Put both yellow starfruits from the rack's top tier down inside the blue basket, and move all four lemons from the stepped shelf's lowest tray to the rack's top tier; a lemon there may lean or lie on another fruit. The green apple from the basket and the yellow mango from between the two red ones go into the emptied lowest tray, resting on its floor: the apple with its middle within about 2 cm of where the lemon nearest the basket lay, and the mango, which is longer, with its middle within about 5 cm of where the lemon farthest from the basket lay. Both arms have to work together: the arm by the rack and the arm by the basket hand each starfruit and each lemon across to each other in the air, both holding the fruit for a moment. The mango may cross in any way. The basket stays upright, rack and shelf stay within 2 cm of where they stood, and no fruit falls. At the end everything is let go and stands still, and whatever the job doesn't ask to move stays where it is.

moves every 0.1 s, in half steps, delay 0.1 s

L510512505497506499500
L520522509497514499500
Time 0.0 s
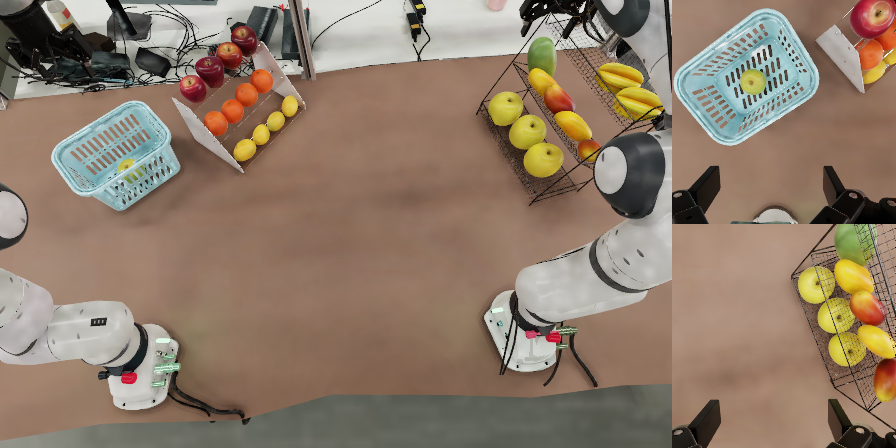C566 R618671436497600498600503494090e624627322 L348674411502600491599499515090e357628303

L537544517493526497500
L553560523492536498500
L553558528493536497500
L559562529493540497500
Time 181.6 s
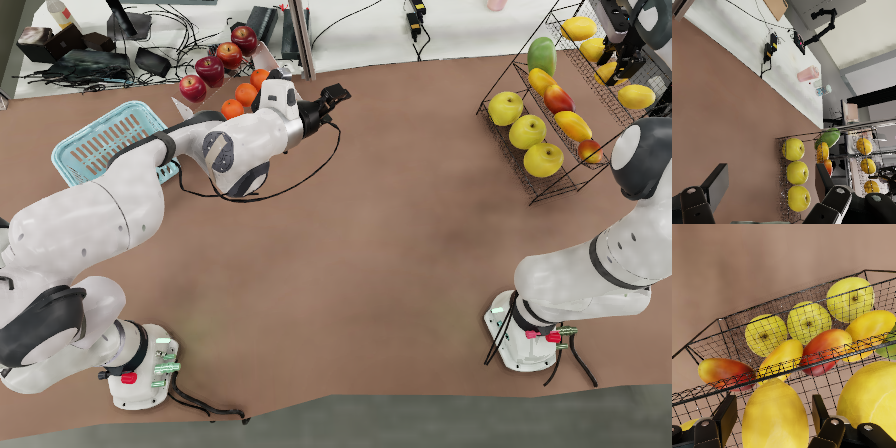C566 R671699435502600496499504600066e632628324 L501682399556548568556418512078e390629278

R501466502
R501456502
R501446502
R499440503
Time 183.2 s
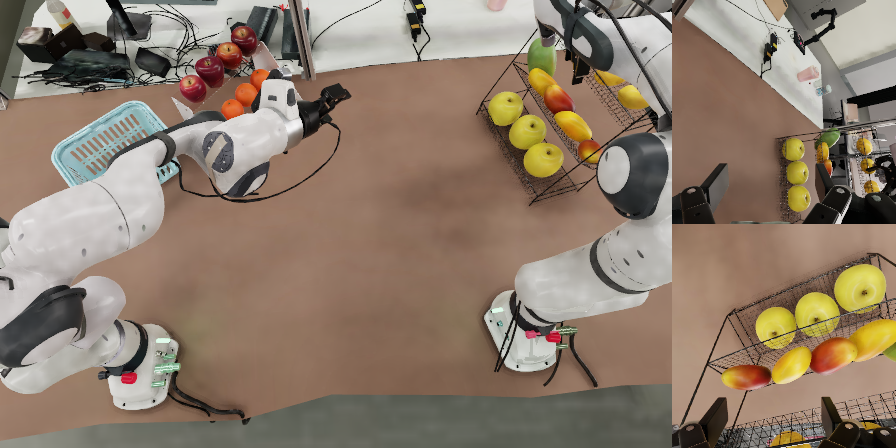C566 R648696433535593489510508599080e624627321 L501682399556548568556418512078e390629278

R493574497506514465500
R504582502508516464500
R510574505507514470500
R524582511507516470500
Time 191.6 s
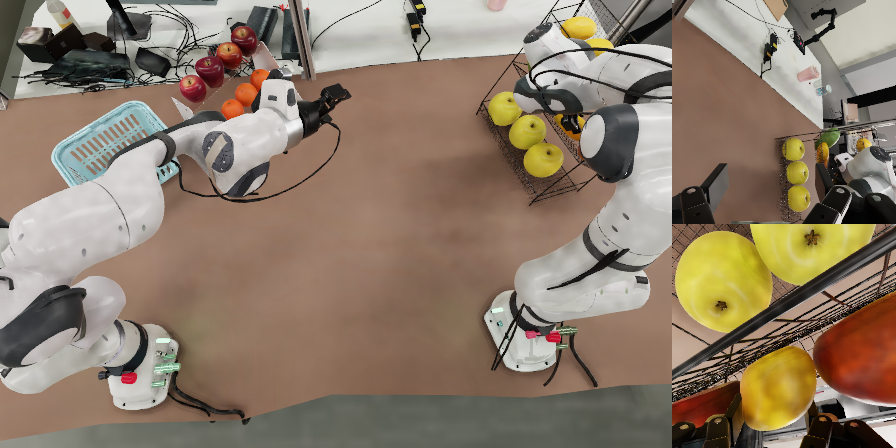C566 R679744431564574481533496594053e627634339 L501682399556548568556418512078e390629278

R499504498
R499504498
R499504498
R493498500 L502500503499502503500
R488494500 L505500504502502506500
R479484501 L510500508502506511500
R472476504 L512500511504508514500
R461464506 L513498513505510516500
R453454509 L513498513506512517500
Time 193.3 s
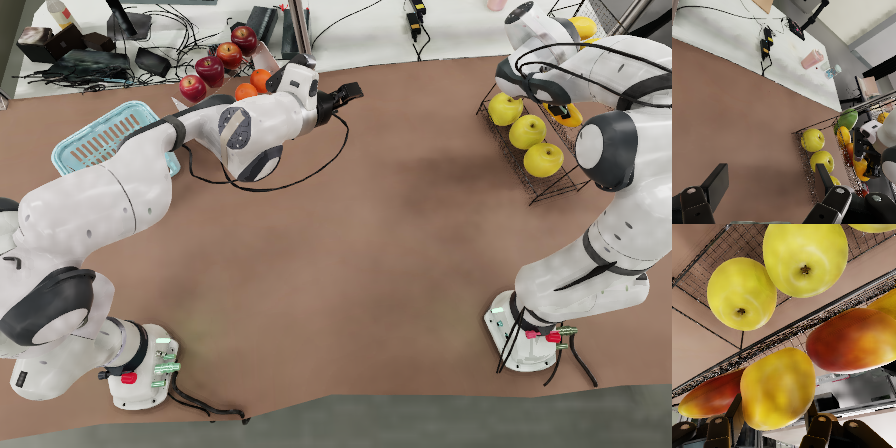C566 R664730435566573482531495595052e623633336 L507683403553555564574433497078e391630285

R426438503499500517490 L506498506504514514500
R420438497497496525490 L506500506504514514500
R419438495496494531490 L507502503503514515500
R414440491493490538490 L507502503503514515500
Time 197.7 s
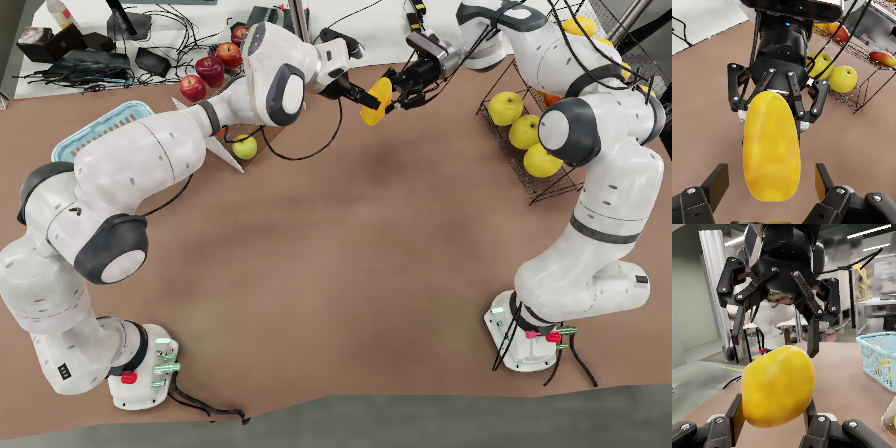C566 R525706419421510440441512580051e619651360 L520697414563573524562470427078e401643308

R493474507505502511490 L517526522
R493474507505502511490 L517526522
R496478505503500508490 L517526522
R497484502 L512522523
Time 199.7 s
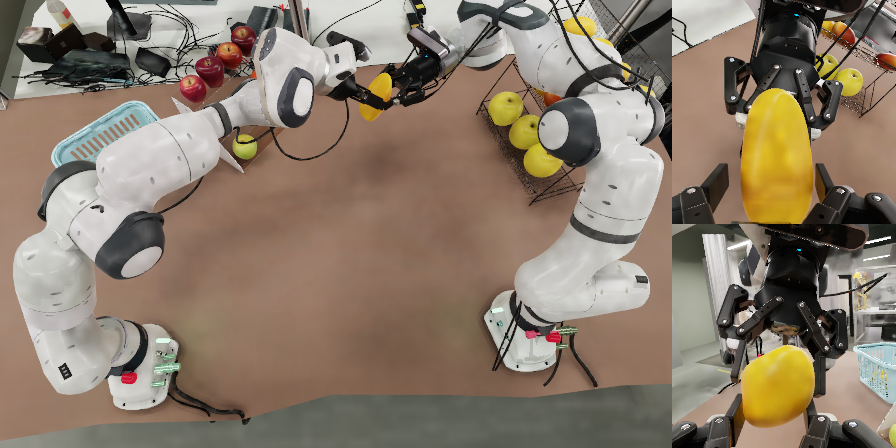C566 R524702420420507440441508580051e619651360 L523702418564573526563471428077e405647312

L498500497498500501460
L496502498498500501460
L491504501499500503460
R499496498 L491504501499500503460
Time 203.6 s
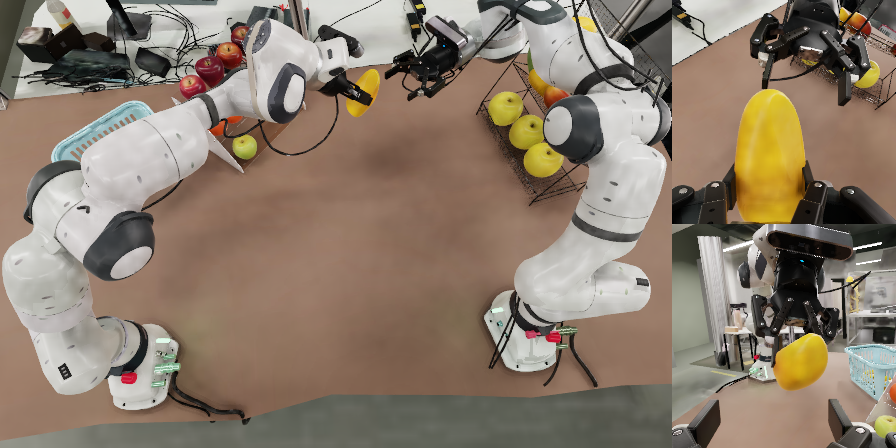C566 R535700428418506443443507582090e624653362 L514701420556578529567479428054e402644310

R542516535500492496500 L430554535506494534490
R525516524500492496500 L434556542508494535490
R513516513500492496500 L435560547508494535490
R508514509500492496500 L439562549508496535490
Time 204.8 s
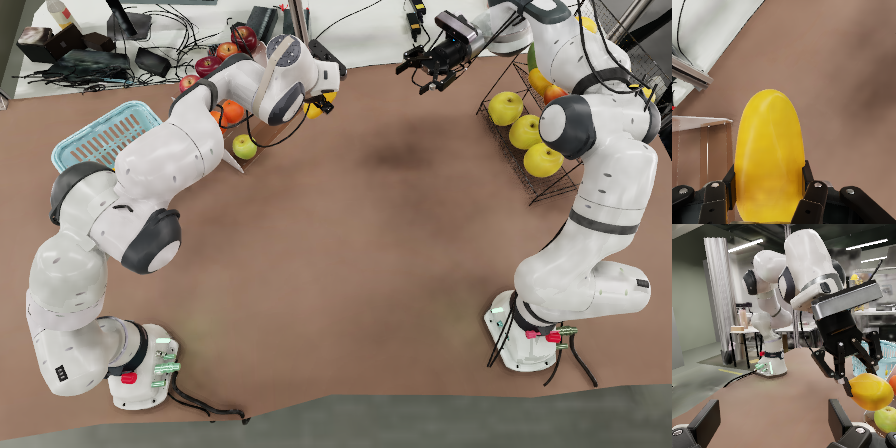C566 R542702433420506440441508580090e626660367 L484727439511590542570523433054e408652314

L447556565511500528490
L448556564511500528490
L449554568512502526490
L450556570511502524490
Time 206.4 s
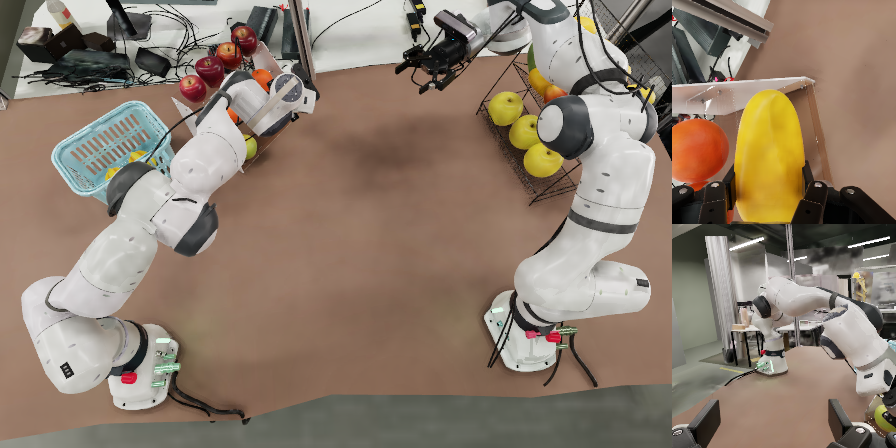C566 R542702433420507440440508580090e625661368 L450762470479580557553558438054e414677330

L494530542504510507490
L499528536503510505490
L500526533502510503490
L499524532502508503490
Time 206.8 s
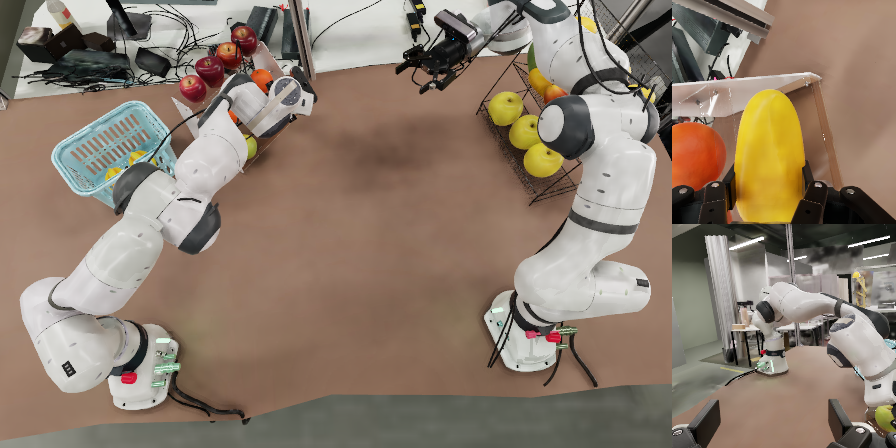C566 R542702433420507440440508580090e625661367 L448767473478579558551560438054e413682333

L500522529502508503490
L500520529502508503490
L502518525501508502490
L502516525501508502490
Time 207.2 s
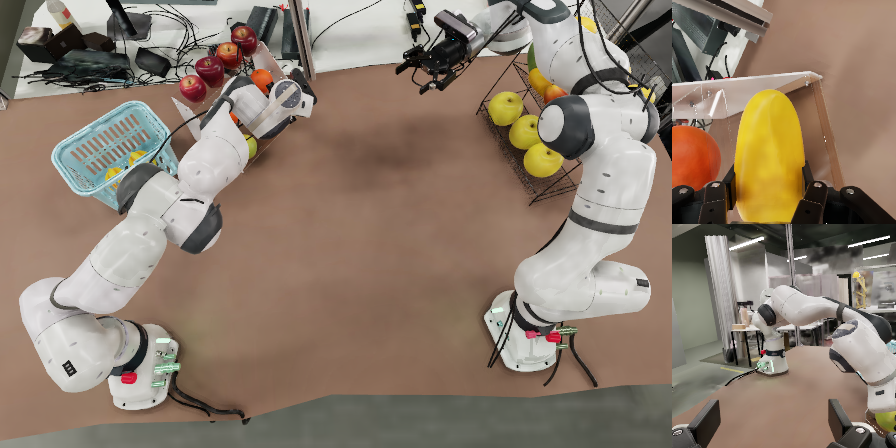C566 R542702433420507440440508580090e625661367 L448770475478578558550560438054e413685334

L501514523501506502490
L502510522501506502490
L503508519498506501490
L504506517498506501490
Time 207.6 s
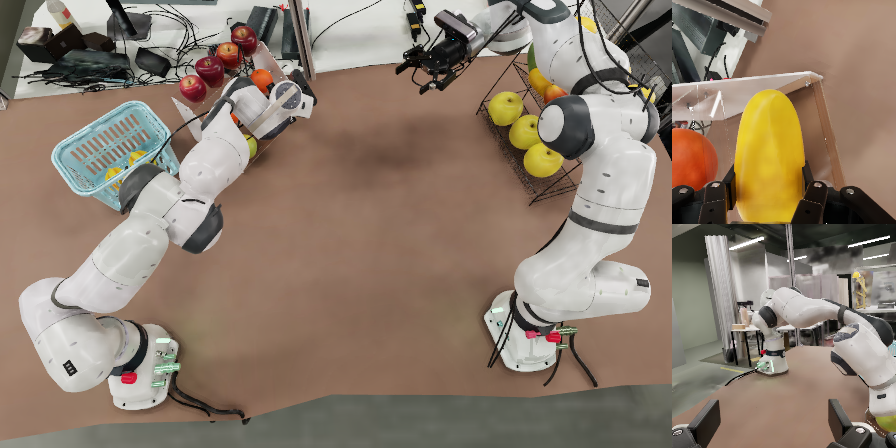C566 R542702433420507440440508580090e625661367 L447771476478578559550561438054e413687335

L503506515
L501506513
L502506511
L501506509
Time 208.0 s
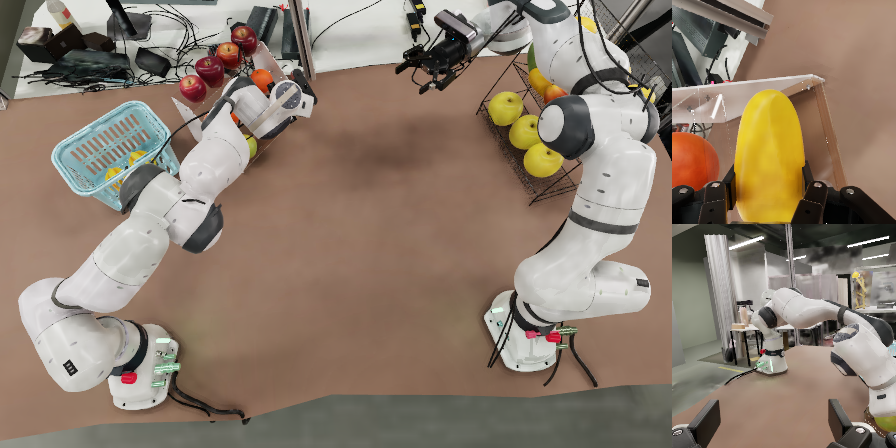C566 R542702433420508440441508580090e625661367 L448771477478577560549561438054e412688336

L499506506
hold
hold
L504500495
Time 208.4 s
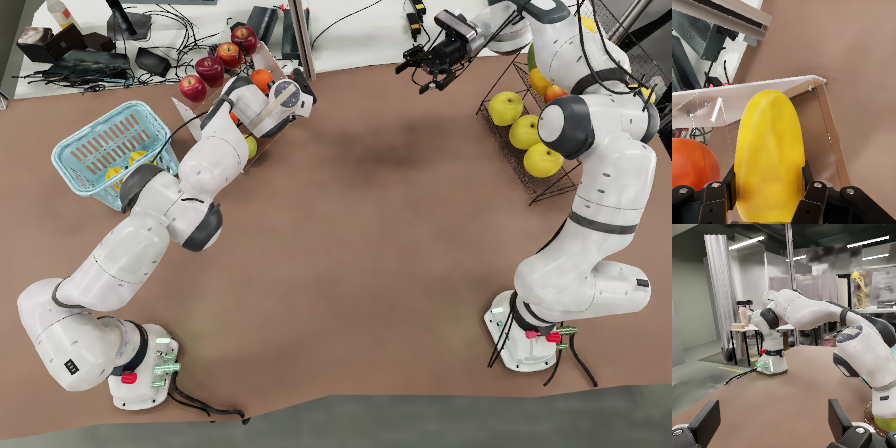C566 R542702433420508440441508580090e625661367 L447772479479578560548561437054e411689337

L504500495
L502500496
hold
hold
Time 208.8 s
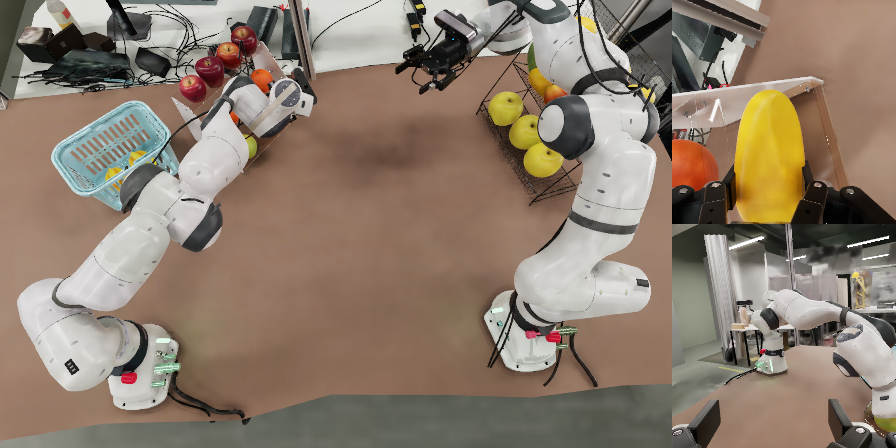C566 R542702433420508440441508580090e625661367 L448772478479578559548561437054e411690337

hold
L500506500
L499514503
L500526507
L500534512
L499538517
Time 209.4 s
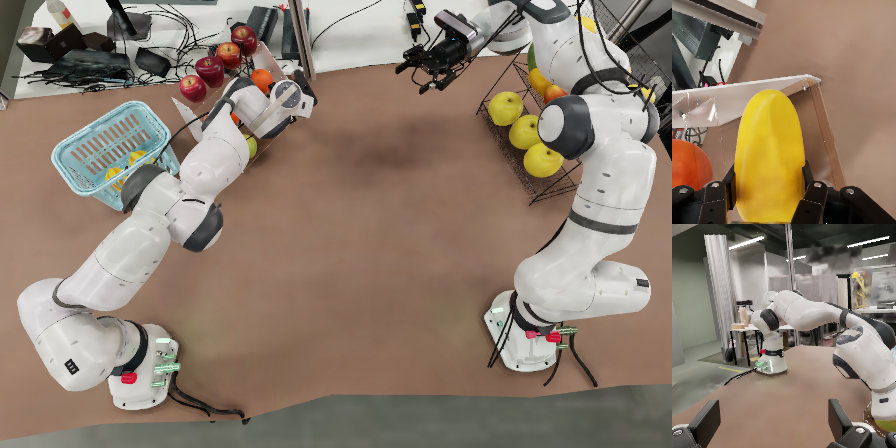C566 R542702433420508440441508580090e625661367 L448774478479578558548560436054e411691337

L499536520
L499528520
L500522519
L499516517
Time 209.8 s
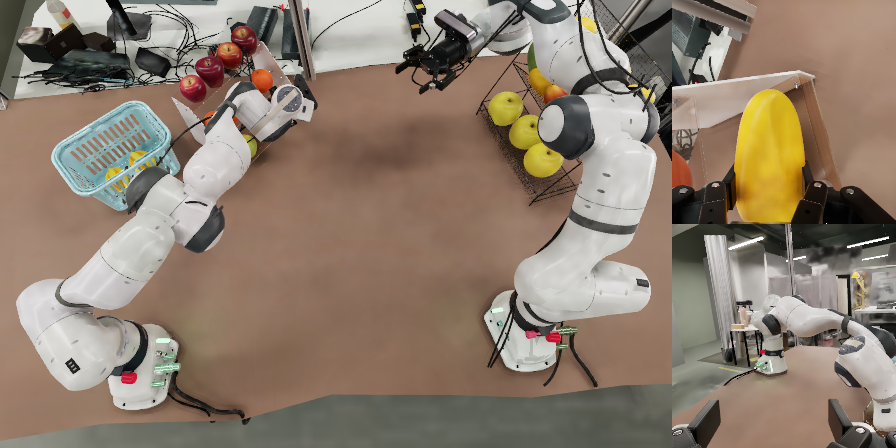C566 R542702433420507440441508580090e625661367 L447779479479578558547561436054e411696339

L501512516
L500512514
L500514514
L500512512
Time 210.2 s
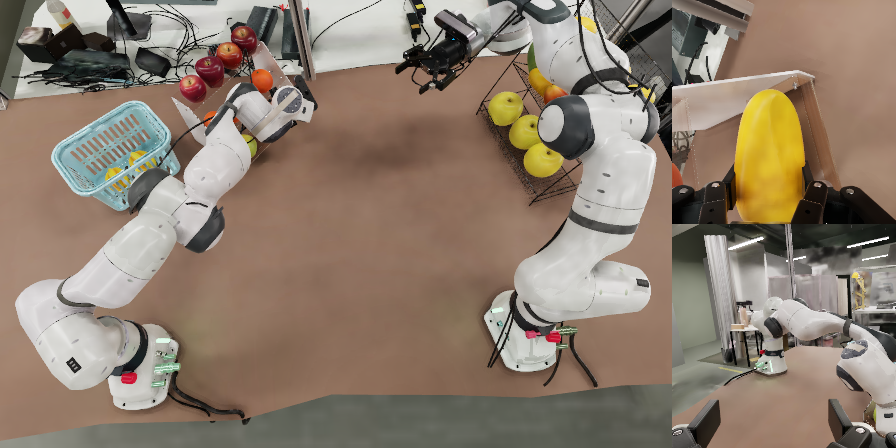C566 R542702433420507440441508580090e626661367 L447782481479578558547561436054e410699340

L500508512
L499506510
L501502509
L500500507
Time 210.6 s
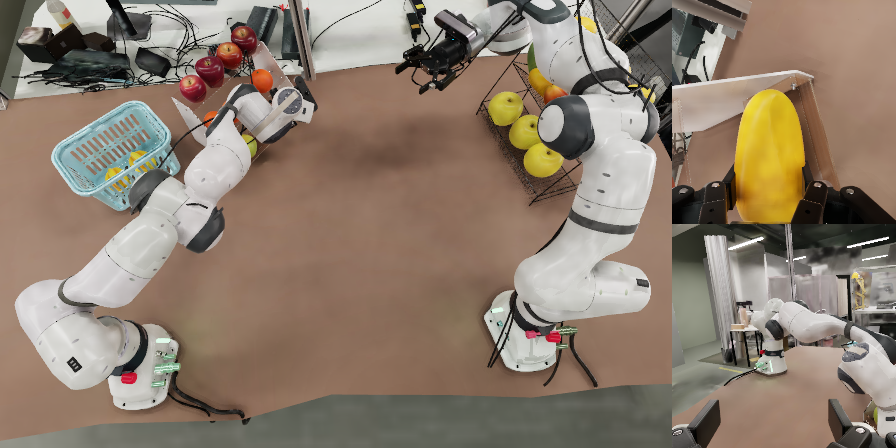C566 R542702433420507440441508580090e626661367 L447783481479578559547561436054e409701341

L500500507
L500498507
L499500506
hold
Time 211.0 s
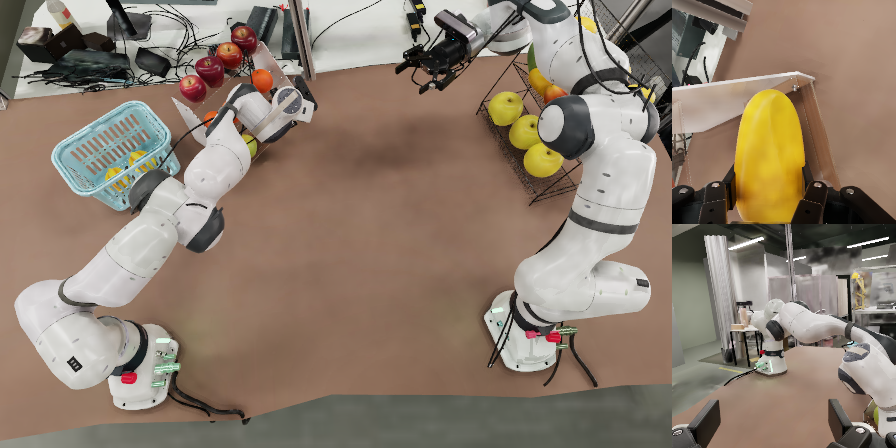C566 R542702433420507440441508580090e626661367 L447783482479578559547561436054e408702341

hold
hold
hold
hold
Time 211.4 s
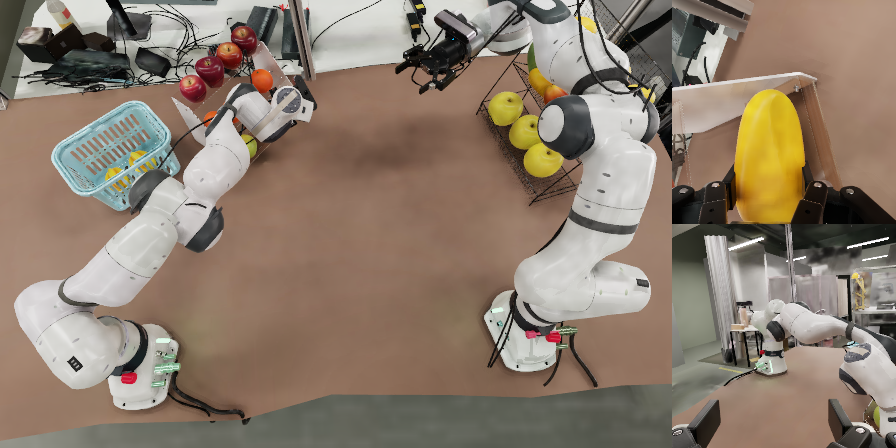C566 R542702433420507440441508580090e626661367 L447783482479578559548560436054e408703341

hold
hold
L500498500503500501516
L500498500501500502516
L500498500501500502516
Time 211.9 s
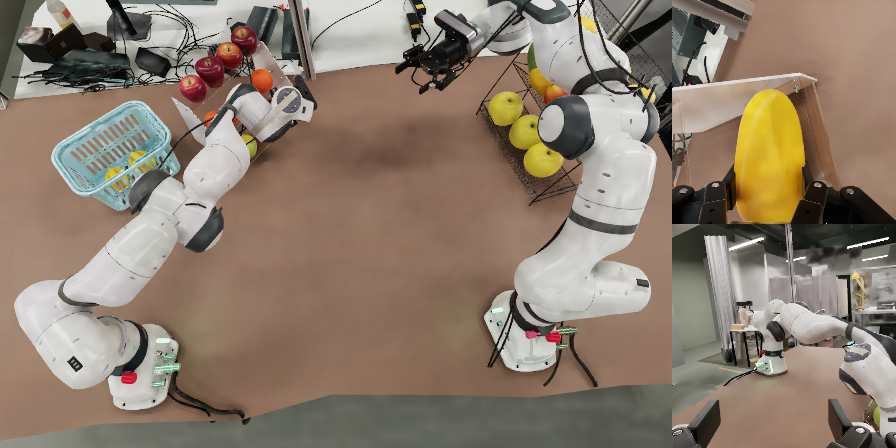C566 R542702433420507440441508580090e626661367 L447783482479578559548560437056e408703341

L500498500501500502511
hold
L502502496
L502502496
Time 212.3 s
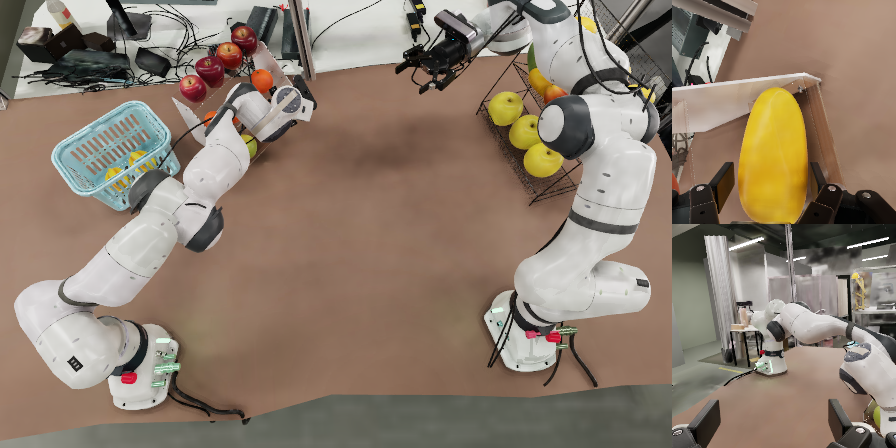C566 R542702433420507440441508580090e626661367 L447783483479578559548561437070e408703341

L502502496
L502502496
L502502496
L502502496
L502502496
L503494491
L504486488
L507472481
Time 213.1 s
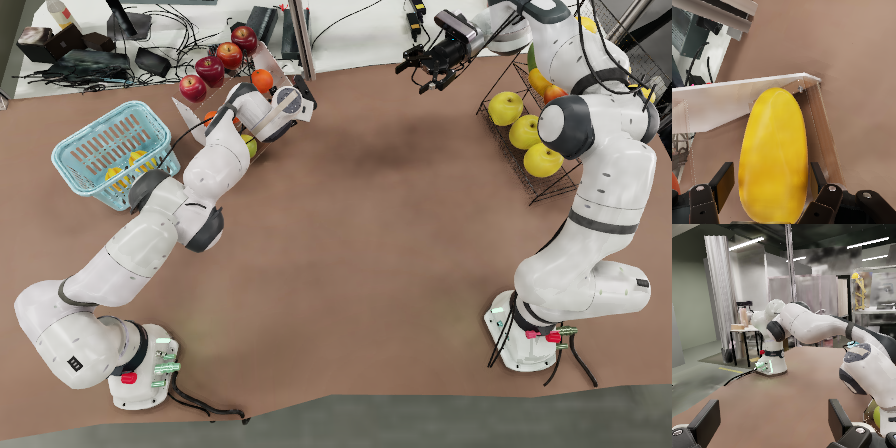C566 R542702433420507440441508580090e626661367 L447783483479578559548561437070e408702341

L507458474
L510434460
L505414452
L495392441500500500520
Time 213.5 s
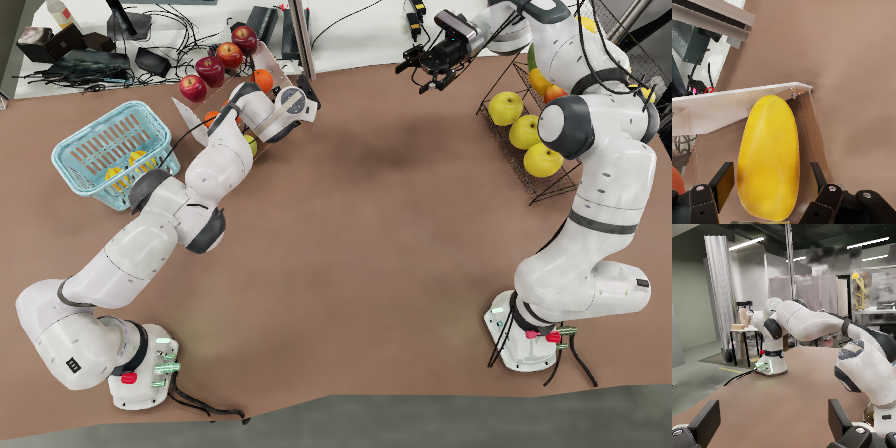C566 R542702433420507440441508580090e626661367 L451779480479578560548561437070e411698339

L489378431499498498520
L480370418497498499518
L477368405497498499508
L473370396
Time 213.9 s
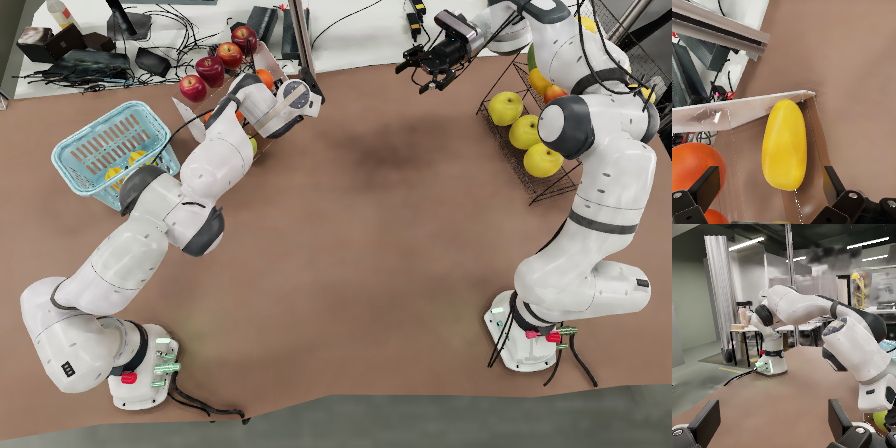C566 R542702433420507440441508580090e626661367 L454763473479576561547563438090e415682331

L472372390
L470398401493500497500
L468420416493500497500
L464454440493500497500
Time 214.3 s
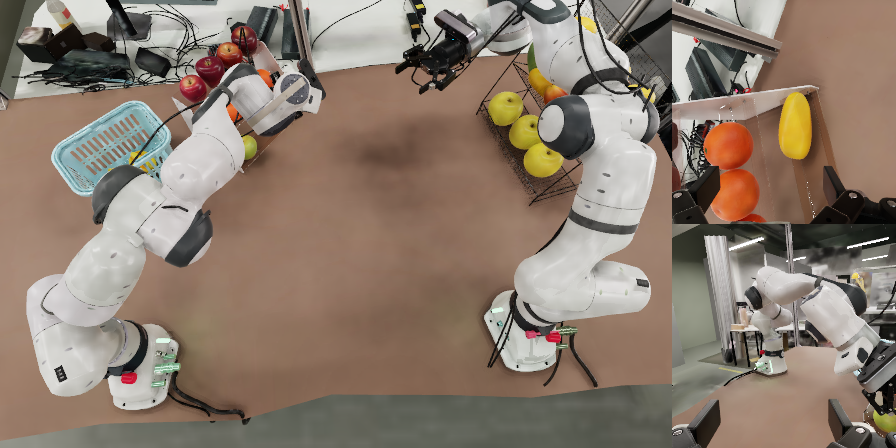C566 R542702433420507440441508580090e626661367 L456745461479576561547563438090e415665321

L463478462
L467492478
L472496487
L478494492
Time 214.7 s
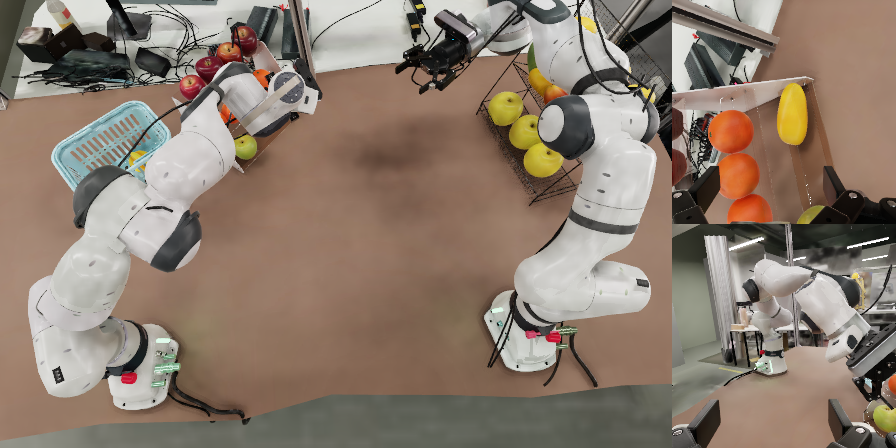C566 R542702433420507440441508580090e626661367 L453742456479577560548561437090e413658316

L485490495
L493488497
L497490499
L502496499
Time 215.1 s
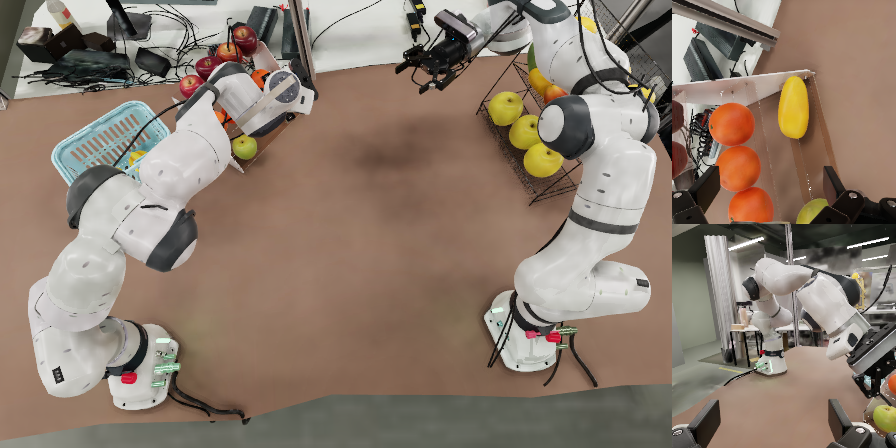C566 R542702433420507440441508580090e626661367 L451741455479578559549561437090e412656316

hold
L502502503
L502502503
L500500504
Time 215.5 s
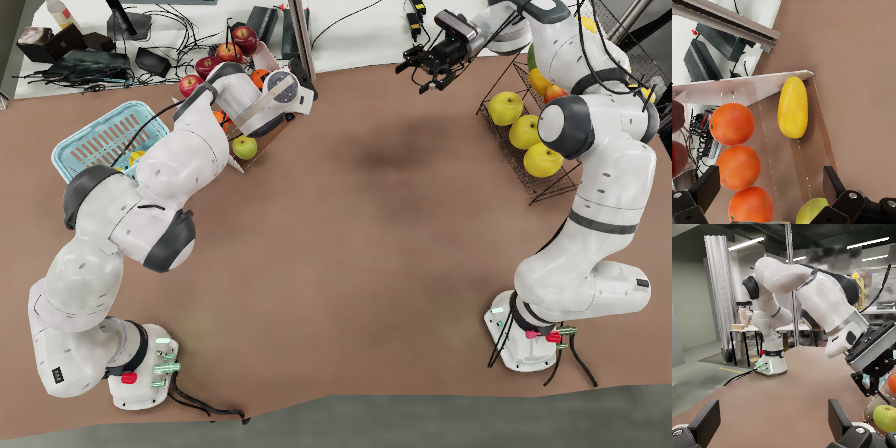C566 R542702433420507440441508580090e626661367 L451740455480578559548561437090e412655315

L500500504
L500500504
L500500504
L500500504
L500500504
L500500504
L502502503
L502502503
L502502503
L502502503
L502502503
L502502503
L502500503
L502500503
L502498503
L500498504
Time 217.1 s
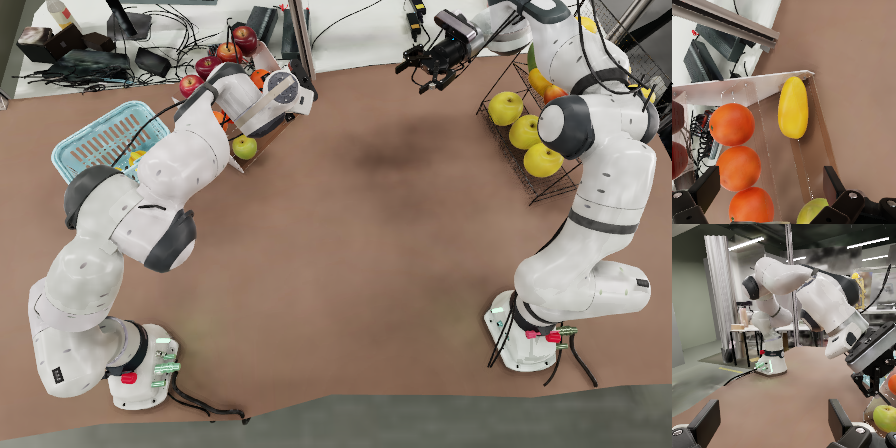C566 R542702433420507440441508580090e626661367 L451741455480578559548561437090e412656315

hold
hold
hold
hold
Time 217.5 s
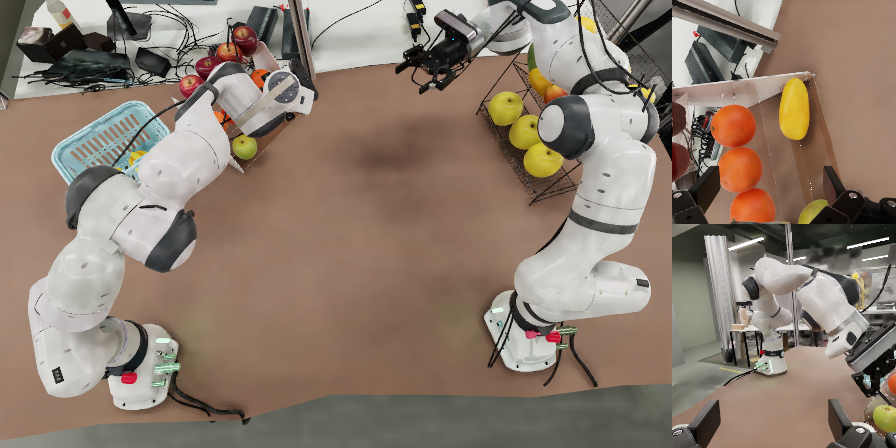C566 R542702433420507440441508580090e626661367 L451740455480578560548561437090e412656315

hold
hold
hold
hold
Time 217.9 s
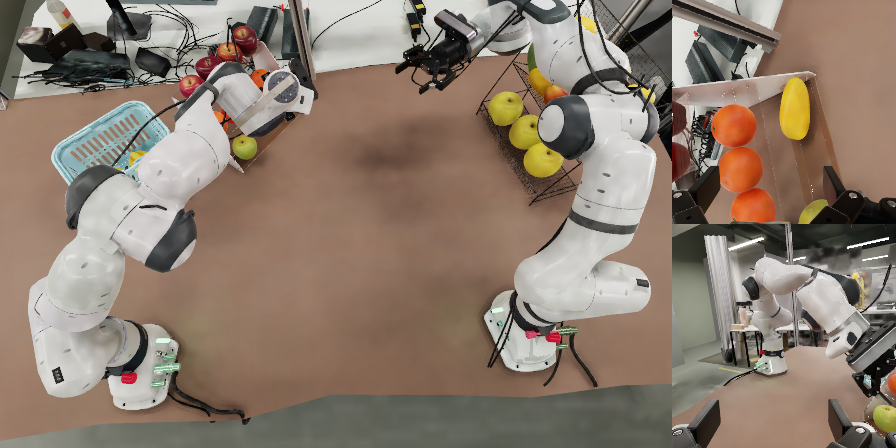C566 R542702433420507440441508580090e626661367 L451740455479577560548561437090e412656315

hold
hold
hold
hold
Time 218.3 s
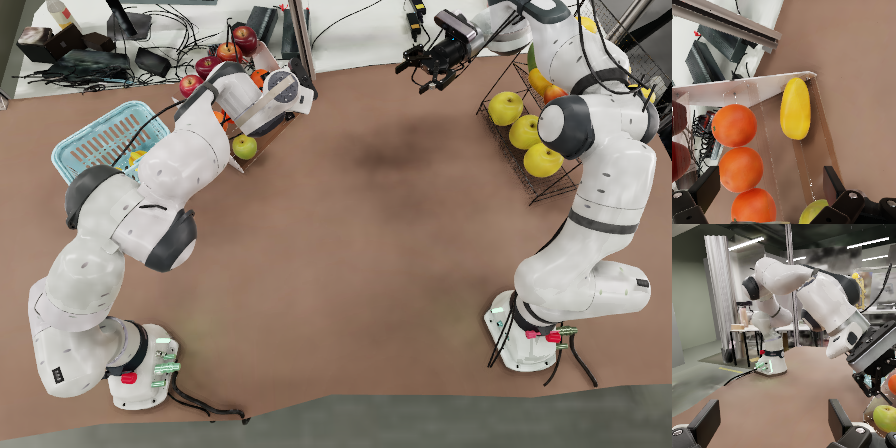C566 R542702433420507440441508580090e626661367 L451740456479577560548561437090e412656316

hold
hold
hold
hold
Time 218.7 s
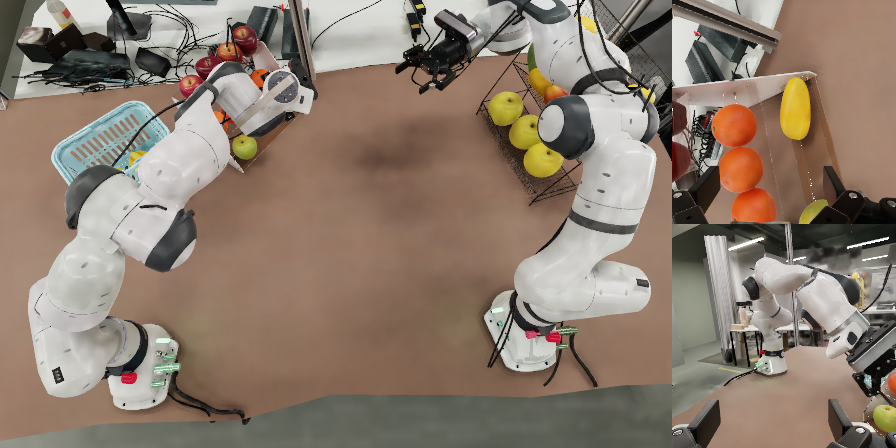C566 R542702433420507440441508580090e626661367 L451740456479577560548561437090e412656316

done
